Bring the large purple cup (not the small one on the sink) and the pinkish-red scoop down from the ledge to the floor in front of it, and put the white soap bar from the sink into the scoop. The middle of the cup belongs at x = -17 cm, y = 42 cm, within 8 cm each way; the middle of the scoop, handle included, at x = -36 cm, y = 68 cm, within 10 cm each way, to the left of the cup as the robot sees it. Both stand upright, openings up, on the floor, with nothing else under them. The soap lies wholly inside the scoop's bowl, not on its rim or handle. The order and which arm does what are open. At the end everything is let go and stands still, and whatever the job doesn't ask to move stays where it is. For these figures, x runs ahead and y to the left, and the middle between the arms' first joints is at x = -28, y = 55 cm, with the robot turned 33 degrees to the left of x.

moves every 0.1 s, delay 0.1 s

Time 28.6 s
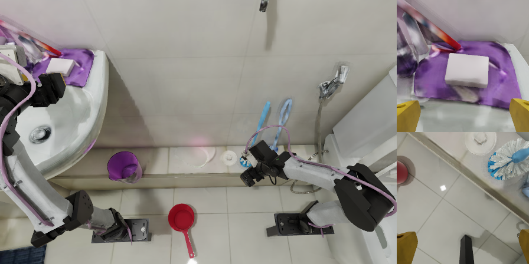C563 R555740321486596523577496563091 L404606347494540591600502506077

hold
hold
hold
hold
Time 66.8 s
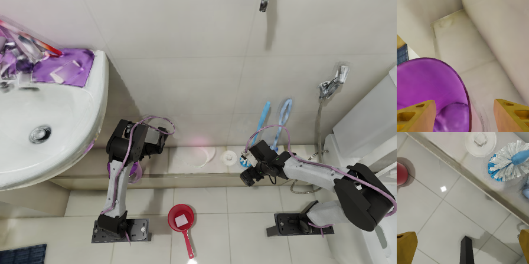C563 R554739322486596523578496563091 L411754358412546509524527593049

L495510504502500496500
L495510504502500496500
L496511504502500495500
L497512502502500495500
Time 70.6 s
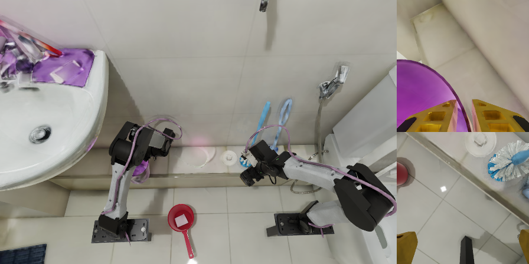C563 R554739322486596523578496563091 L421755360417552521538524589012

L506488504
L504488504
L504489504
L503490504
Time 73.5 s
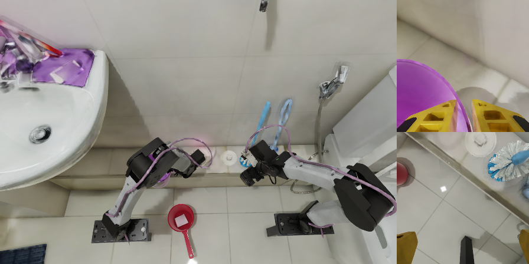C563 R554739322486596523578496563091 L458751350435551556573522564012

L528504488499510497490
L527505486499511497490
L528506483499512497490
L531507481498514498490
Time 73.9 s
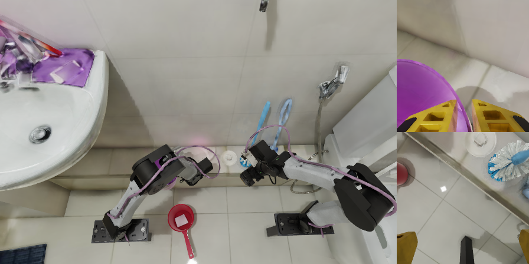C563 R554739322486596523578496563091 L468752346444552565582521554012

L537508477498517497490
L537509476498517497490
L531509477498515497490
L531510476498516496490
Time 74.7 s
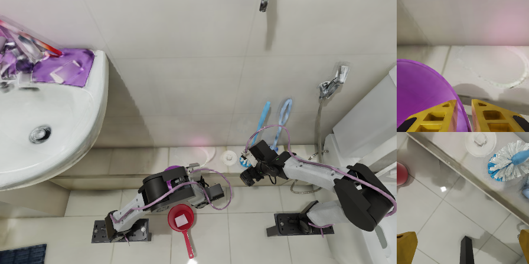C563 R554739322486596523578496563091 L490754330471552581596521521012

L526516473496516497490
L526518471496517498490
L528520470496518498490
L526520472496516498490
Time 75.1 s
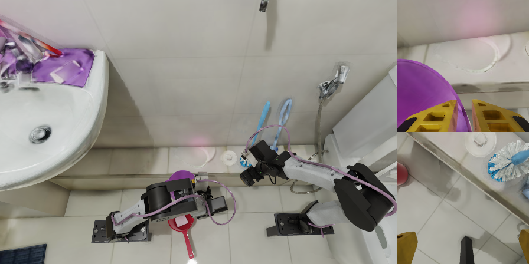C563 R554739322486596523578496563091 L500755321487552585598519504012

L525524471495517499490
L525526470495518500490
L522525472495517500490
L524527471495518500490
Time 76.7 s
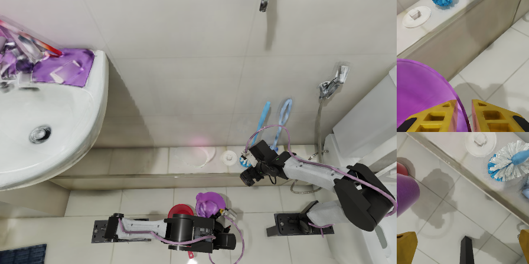C563 R555739322486596523578496563091 L534776287543555571576520438012

L531531472496522497490
L531530473496522497490
L531530471496523497490
L532530470496523496490
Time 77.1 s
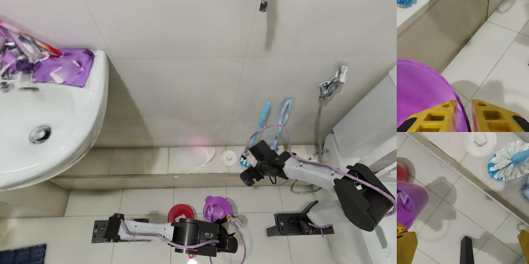C563 R555739322486596523578496563091 L541784282553556564566521427012

L530528471495522496490
L530529469495523496490
L530529469496524496490
L529528470496523496490
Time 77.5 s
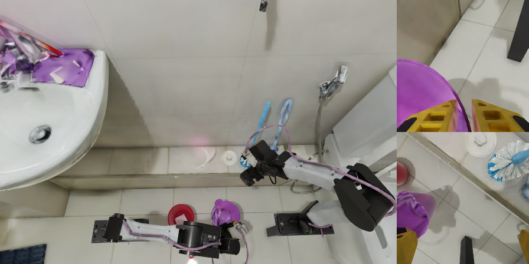C563 R555739322486596523578496563091 L550793274564558551550520416012

L527530469496523496490
L527531468496524497490
L525529469496522496490
L517530474496519497490
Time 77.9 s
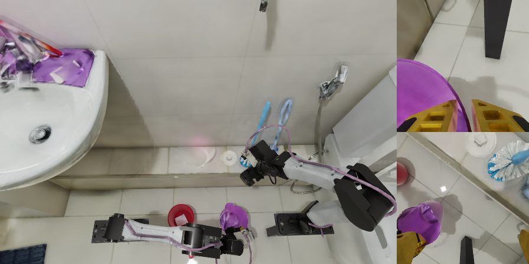C563 R555739322486596523578496563091 L559802267572558539534520408012

L509530480496515497490
L504530484496512498490
L500524487496509498490
L499520490496507498490
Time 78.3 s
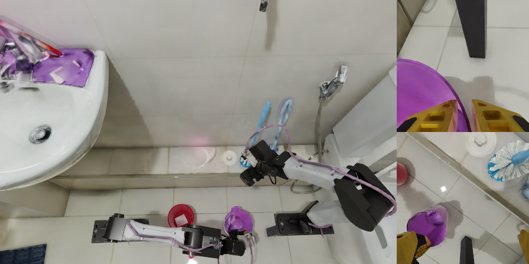C563 R555739322486596523578496563091 L563809263575558531525519405012

L500515491496506496490
L502514491496505496490
L500514492496505496490
L499514492496505496490
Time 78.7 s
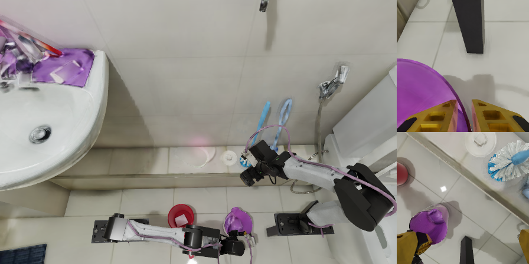C563 R555739322486596523578496563091 L563814262575559530523519405012

L498514492496505496490
L498514492496505496490
L498513492496505496490
L497512492496505497490
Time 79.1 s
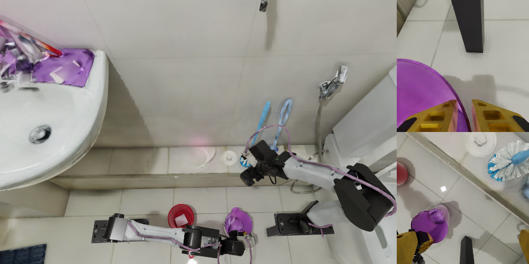C563 R555739322486596523578496563091 L563816262576558530523519405012

L494512493496505498490
L493512493496505498490
L493512493496505498490
L493512493496505498490
L493512493496505498490
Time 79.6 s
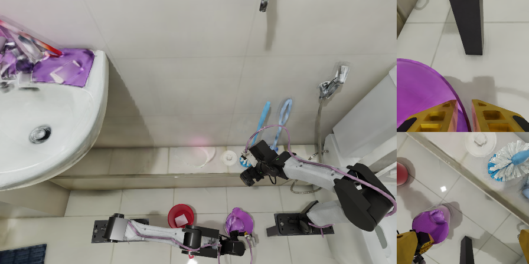C563 R555739322486596523578496563091 L564816262577557530523519405012

L492511493496504499490
L492511494496504500490
L492511494496503502490
L492511495496503503490
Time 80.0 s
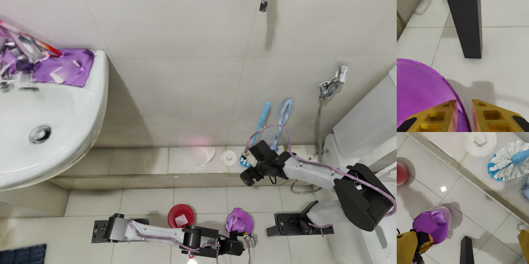C563 R555739322486596523578496563091 L564816262579554529523518404012

L492511495496503504490
L492511495496502504490
L492511495497502504490
L492511495497502504490
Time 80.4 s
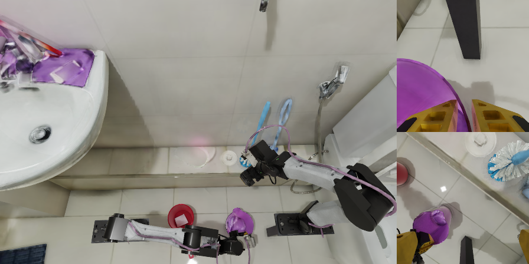C563 R555739322486596523578496563091 L564816261580553528522518404012

L492511495497502504490
L492511496497502504490
L496505498498501502490
L500498500500500501490
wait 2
L500499500499500501539
L500499500499500501539
L499499501500500501528
L503494503
L506491504501498497500
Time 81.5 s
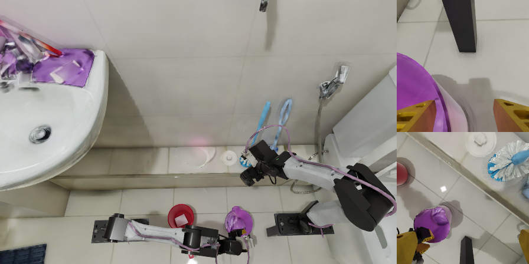C563 R555739322486596523578496563091 L563818260578557525519517403049

L507490503501498497500
L507490503501498497500
L506480502501498497500
L506470502501498497500
L507458501500499496500
L514448500500499494500
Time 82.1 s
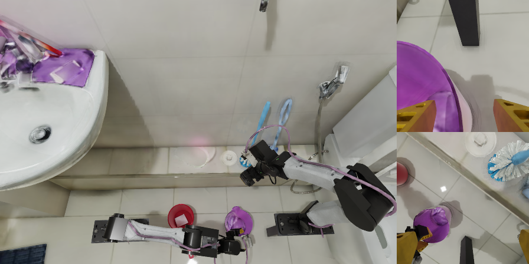C563 R555739322486596523578496563091 L559817261576559527519519404049

L510439496500499493500
L502436493500499493500
L493436491500499494500
L490437488499500493500
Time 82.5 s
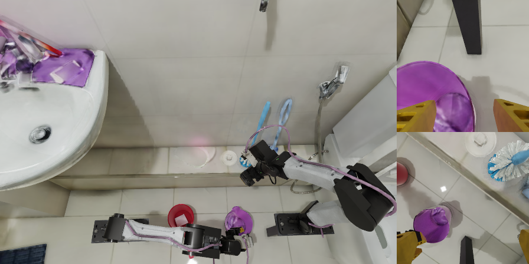C563 R555739322486596523578496563091 L557802261576559527520519404049

L491442489499500493500
L493447491499499493500
L501462494499499494500
L506475496499499494500
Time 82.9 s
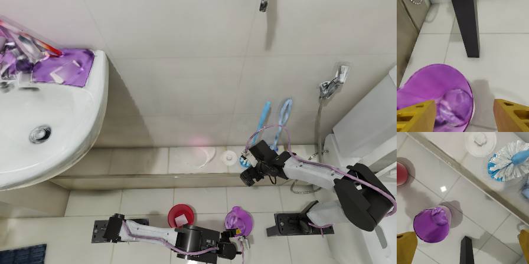C563 R555739322486596523578496563091 L551788259577558527520519404049

L508486497500499495500
L506491498500500497500
L505491498
L505491497
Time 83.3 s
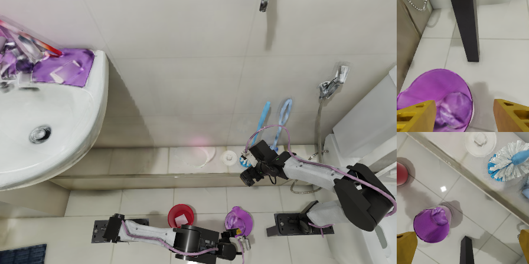C563 R555739322486596523578496563091 L551785258578556527521518404049

L505492497
L505492497
L505493498
L503495500
L501498501
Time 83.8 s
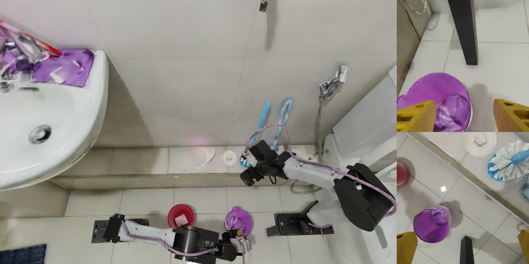C563 R555739322486596523578496563091 L552783257579555527521517404049

hold
hold
hold
hold
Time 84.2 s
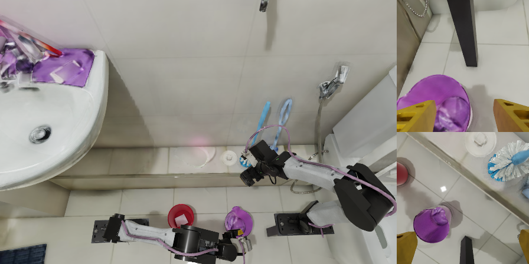C563 R555739322486596523578496563091 L553783257580554527521517404049

hold
hold
hold
hold
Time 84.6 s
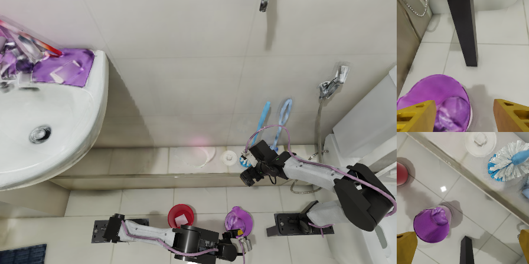C563 R555739322486596523578496563091 L553783257579555527521517404049

hold
hold
hold
hold
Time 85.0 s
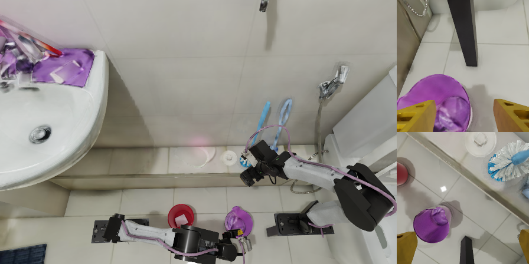C563 R555739322486596523578496563091 L553783257579555527521517404049

hold
hold
hold
hold
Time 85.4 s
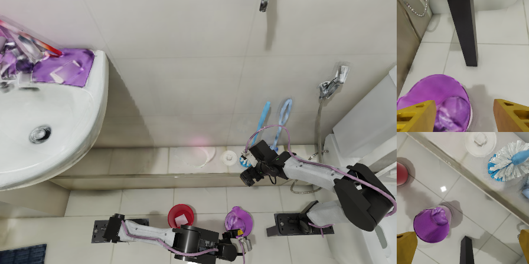C563 R555739322486596523578496563091 L553783257579555527521517404049

done
